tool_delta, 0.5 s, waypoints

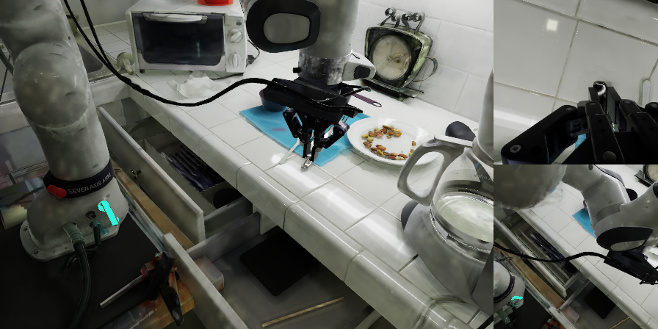R 134 428 609, 0 100 2, -83 0 56, 15. Camera 691, 0 60 80, 100 -1 0

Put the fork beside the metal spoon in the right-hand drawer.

R609505481501503561486
